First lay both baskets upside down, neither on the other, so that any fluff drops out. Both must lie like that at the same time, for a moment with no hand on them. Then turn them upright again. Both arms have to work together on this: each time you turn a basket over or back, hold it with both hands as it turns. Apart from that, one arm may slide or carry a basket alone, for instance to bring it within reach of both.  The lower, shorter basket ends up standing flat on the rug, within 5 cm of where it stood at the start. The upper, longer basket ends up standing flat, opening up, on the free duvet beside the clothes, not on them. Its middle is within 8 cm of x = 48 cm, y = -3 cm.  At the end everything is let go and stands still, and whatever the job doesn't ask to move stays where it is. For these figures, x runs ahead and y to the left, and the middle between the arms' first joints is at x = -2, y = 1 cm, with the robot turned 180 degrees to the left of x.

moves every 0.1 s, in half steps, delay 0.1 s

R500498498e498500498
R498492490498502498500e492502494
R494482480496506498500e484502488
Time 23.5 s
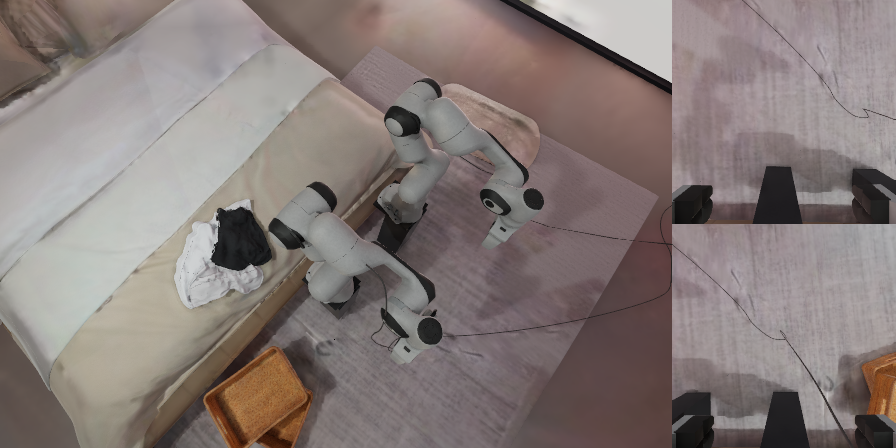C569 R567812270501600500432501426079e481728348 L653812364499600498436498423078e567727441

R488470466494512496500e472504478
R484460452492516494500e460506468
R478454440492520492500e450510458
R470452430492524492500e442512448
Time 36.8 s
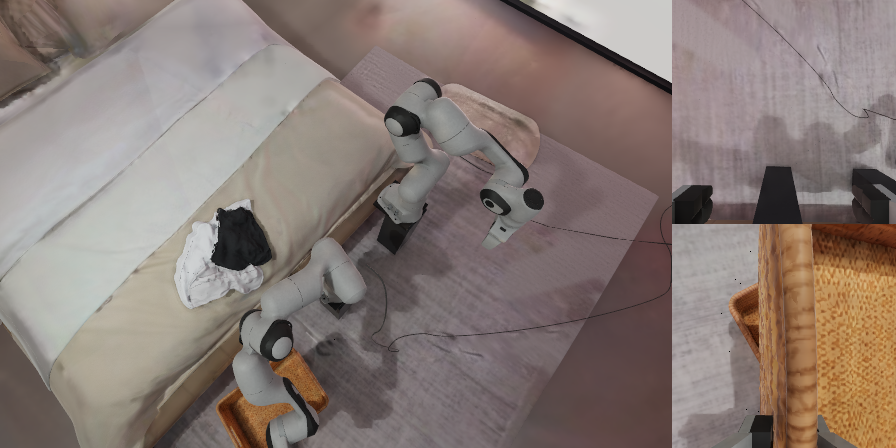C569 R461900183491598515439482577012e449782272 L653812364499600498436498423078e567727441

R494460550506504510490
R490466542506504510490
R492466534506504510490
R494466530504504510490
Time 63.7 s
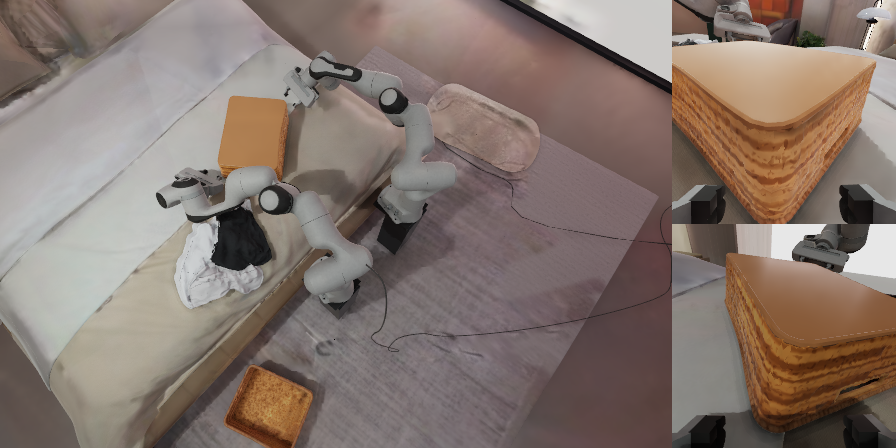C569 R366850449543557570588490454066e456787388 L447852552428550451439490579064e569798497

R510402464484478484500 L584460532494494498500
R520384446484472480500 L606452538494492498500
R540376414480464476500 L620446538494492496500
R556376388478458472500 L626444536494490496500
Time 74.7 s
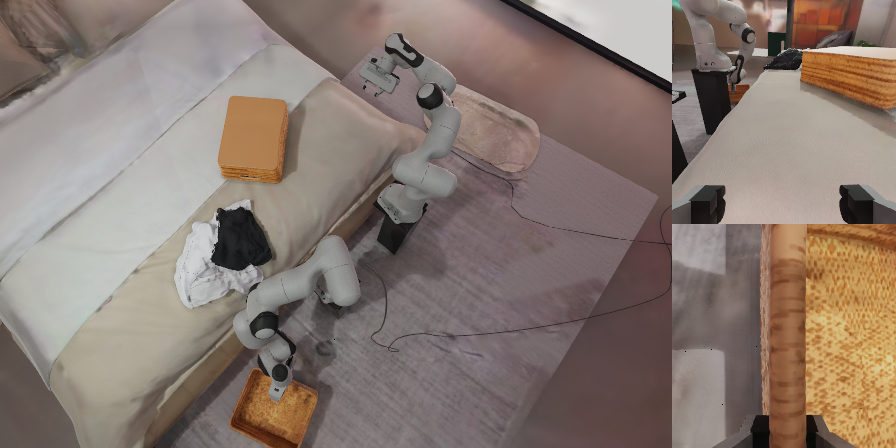C569 R441968225495598482461482410012e436828296 L548856568445546430420495560064e609796498

R484244488496500508488e454274546
R492242496500500510488e470272550
R498242506502502508488
R502246514504500508490
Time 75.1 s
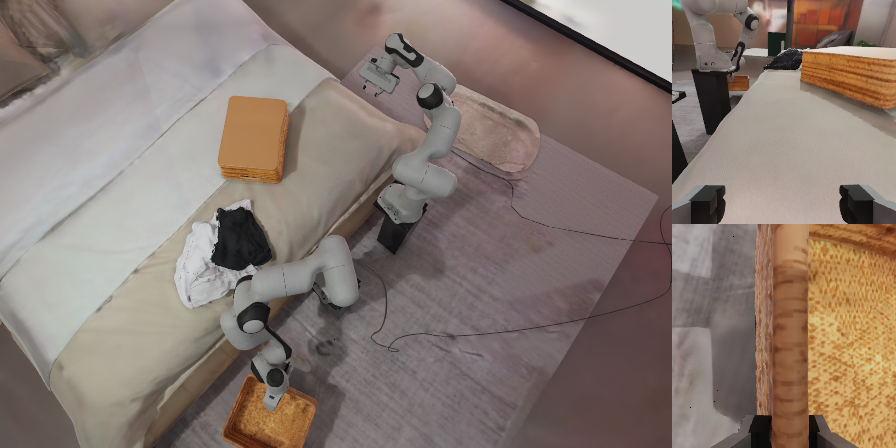C569 R441939219495597478461478411013e430806299 L548856568445546430420495560064e609796498

R500262520504500510490
R498278522506498512490
R492318528506498512490
R488354530506498512490
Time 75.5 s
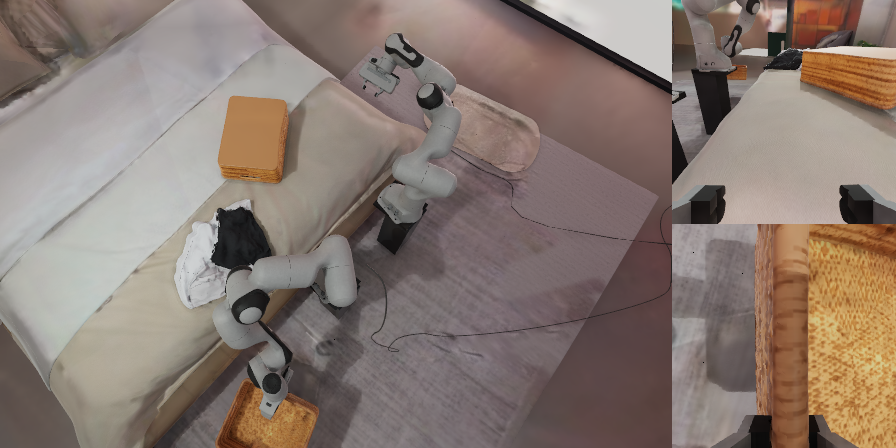C569 R444911215496597478459478411013e431783303 L548856568445546430420495560064e609796498

R484400534504498512490
R482432532504500512490
R480452528502500510490
R478460522502500510490
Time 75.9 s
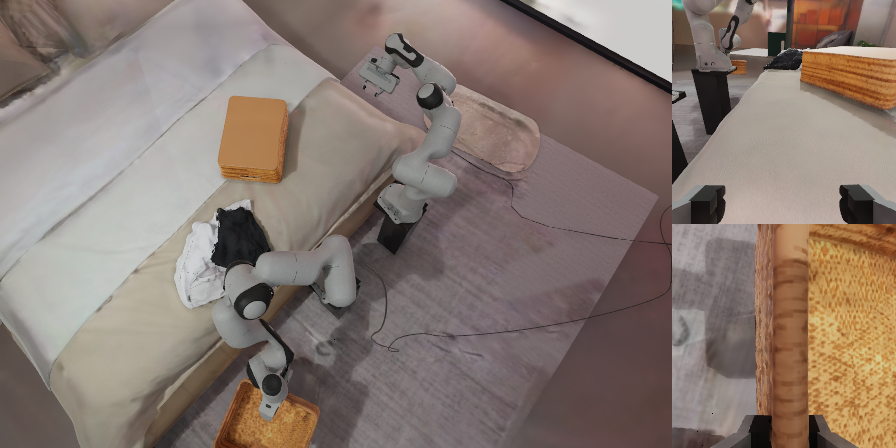C569 R445901217495598479461479410013e434771305 L548856568445546430420495560064e609796498

R476460516500500510490
R474458514500500510490
R474460512500500510490
R476466508500500508490
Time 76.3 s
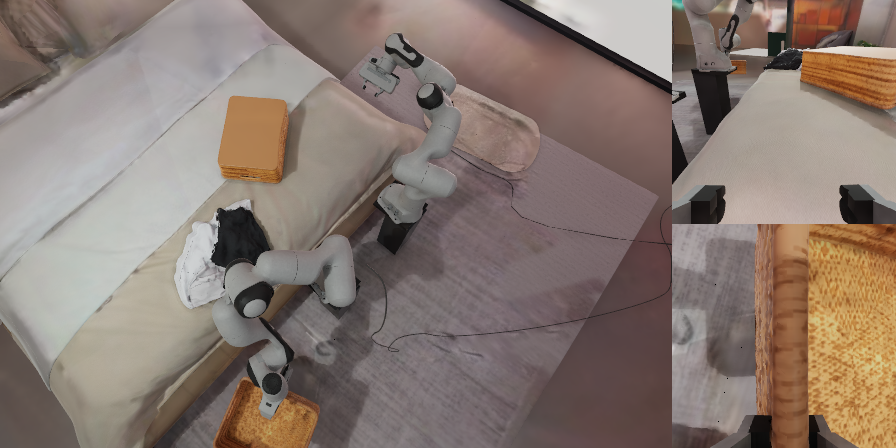C569 R445899218495598480461479410013e435770306 L548856568445546430420495560064e609796498

R482474506500500508490
R490486502
R498496498
R502502496
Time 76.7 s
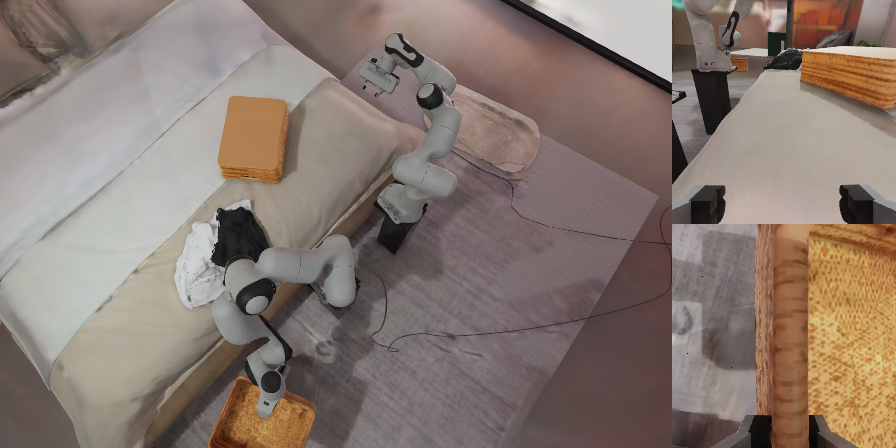C569 R442895220491598480462478410013e436765307 L548856568445546430420495560064e609796498

R502506494
R500506494
R500506494
R500506494
R494496500
R490488504
R474458520
R458428538
R436388562
